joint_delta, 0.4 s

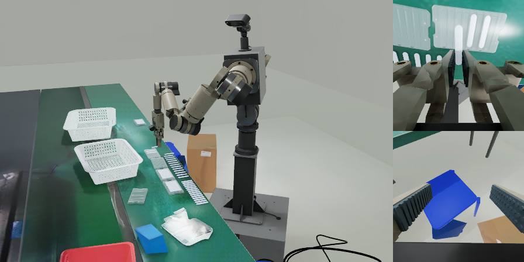R joints 118 -88 69 83 -10 -58 -153, 581 -437 14, 76 -2 -65, -3 -100 -1, 76. L joints -130 -94 139 -94 -26 119 -99, 458 271 62, 0 0 -100, 65 -76 0, 9. Base. Head 50 48. Camera -247 2048 832, 25 -91 -34, -96 -27 0

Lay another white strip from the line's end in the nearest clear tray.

L502522498525498460548499 B500500500 E500499
